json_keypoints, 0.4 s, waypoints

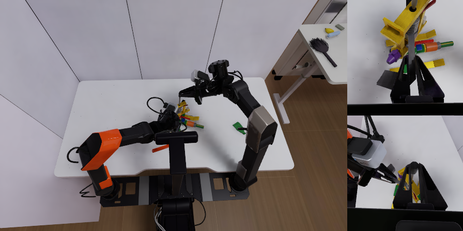R 316 -42 286, 14 90 -42, 99 -16 -1, 12. L 270 -8 156, 69 -37 -62, -47 -88 0, 10. Camera -144 24 921, 49 -3 -87, -5 -100 1
{"right": {"points": [299.4, -149.7, 336.2, 300.5, -39.3, 286.5, 332.2, -44.5, 286.0]}, "left": {"points": [186.9, 36.5, 230.5, 262.5, -21.1, 155.7, 276.6, 5.3, 155.6]}}

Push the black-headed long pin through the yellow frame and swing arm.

{"right": {"points": [299.1, -150.3, 327.6, 306.4, -41.1, 277.4, 326.2, -44.3, 277.2]}, "left": {"points": [186.8, 36.2, 230.5, 264.7, -16.9, 155.6, 274.1, 0.7, 155.6]}}
